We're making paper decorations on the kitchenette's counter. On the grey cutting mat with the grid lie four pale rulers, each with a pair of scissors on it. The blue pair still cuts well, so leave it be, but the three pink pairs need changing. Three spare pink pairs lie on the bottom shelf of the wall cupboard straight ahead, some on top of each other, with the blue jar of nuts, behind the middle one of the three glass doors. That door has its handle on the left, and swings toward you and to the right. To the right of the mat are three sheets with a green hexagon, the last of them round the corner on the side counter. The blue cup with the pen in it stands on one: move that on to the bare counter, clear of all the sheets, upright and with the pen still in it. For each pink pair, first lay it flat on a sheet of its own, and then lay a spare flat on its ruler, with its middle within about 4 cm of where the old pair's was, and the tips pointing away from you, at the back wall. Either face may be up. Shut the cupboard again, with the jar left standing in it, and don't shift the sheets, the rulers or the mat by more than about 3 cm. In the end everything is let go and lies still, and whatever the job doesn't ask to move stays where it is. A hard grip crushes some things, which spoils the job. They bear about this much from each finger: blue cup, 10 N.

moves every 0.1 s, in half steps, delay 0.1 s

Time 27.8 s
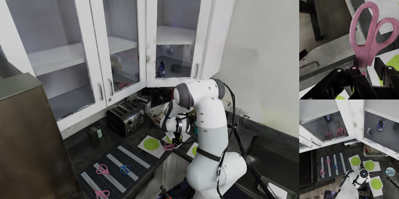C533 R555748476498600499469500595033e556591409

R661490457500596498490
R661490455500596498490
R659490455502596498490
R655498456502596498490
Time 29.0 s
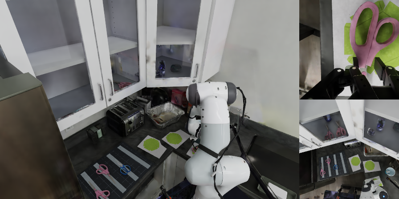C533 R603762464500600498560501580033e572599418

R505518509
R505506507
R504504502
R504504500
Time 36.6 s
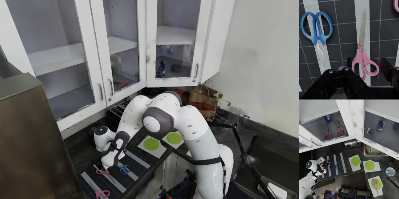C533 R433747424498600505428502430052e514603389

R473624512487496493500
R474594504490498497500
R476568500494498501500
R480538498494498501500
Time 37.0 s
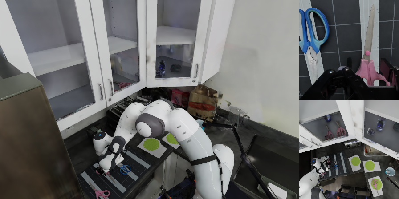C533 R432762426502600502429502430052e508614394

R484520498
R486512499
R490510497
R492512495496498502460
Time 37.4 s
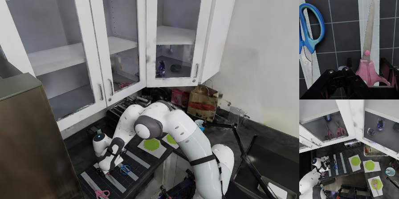C533 R431763426501600502429502430052e507616394

R494512495496498502460
R494512497498498502460
R494508497498498502460
R496506500500498502469
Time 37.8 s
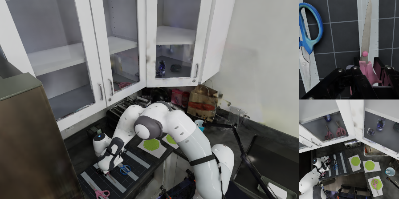C533 R430764426501600500429500430029e507617394

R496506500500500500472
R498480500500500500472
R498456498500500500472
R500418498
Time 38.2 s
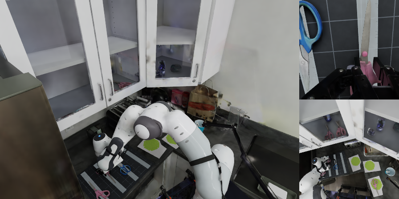C533 R430764426500600500429500429029e507616394

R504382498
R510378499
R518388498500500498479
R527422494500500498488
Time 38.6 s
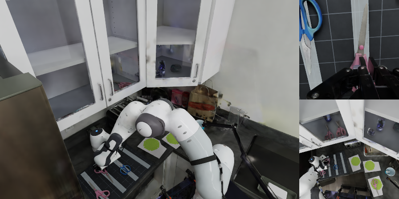C533 R426751427499600500429499429005e509611393

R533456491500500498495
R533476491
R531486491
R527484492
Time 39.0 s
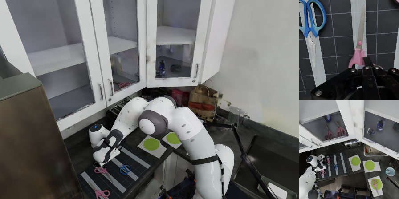C533 R427748426500600500430500429000e511607391

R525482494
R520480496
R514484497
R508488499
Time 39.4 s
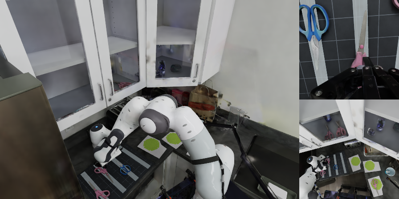C533 R430746426500600500429500429000e513606391

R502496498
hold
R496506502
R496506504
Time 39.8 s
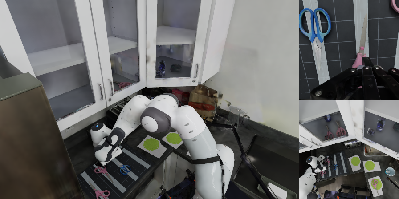C533 R431744425501600500429500429000e514604391

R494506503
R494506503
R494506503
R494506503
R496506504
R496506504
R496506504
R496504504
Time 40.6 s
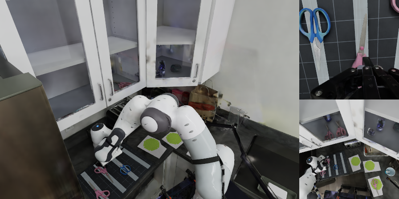C533 R430745425500600500429500429000e513604391

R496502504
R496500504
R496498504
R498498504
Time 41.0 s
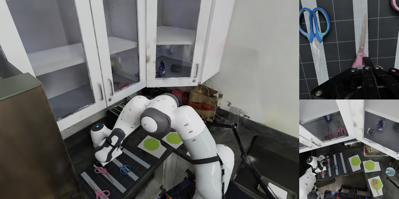C533 R430745425500600500429500429000e513604391

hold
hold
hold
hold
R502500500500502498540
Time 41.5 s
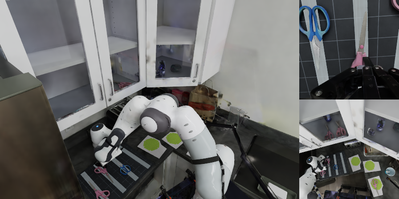C533 R430745425500600500430500429000e513605391

R502500500500502498540
R496522504500502498540
R487542507500502498540
R481572508500504498532
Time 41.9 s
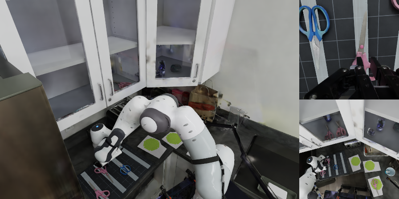C533 R429747426500600500429500429028e512607392

R477596510500504500524
R479596510500502500515
R479588510502502502507
R481564508
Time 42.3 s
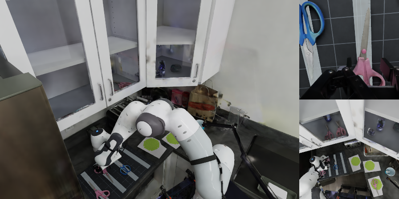C533 R428760426501600498428500430052e508614394

R483542506
R485520505
R487506505
R490498503
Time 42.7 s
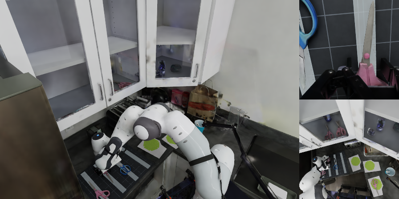C533 R427765427501600498428499430052e506620396

R492496503
R494498501504500500460
R496500502504500500460
R496500500504500500460
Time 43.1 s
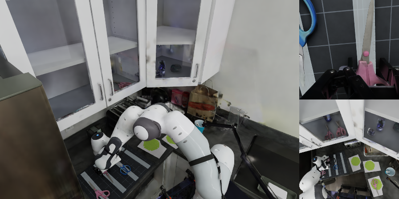C533 R427765427501600499428499430040e506620395

R498500500502500500460
R500500500502500500468
R502502502500500500469
R502478500500500500470
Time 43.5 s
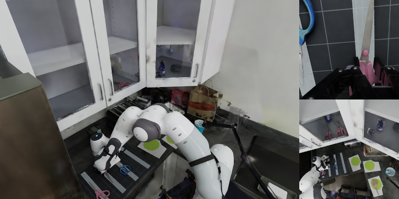C533 R426765427500600500428500430030e505620394

R502452500
R504414500
R504380498
R515380493
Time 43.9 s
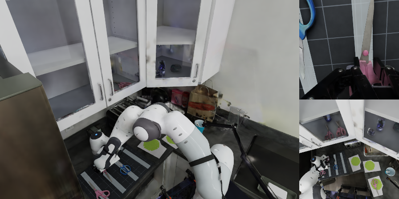C533 R423759429498600502428500430030e506617393

R523392486496500496490
R530428479494500495490
R531458475492500495490
R531480475492500495490
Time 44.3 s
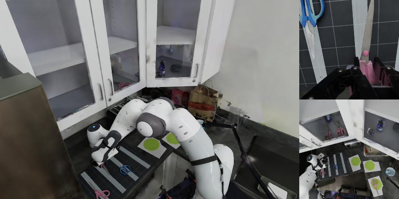C533 R423747430498600503428501430030e509610392

R527488474492500495490
R522488478492500495490
R520484480492500495490
R516482481494500497490
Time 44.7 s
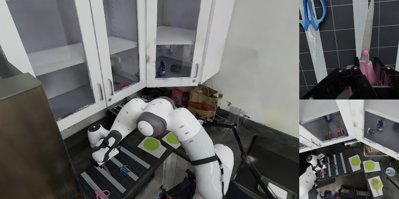C533 R425747429500600502428501430030e510609391

R511484487
R509488493
R504496496
hold
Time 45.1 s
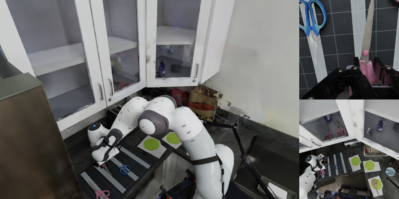C533 R426745427500600501428501431030e511607391

R498506502
R498506502
R496504502
R496504502
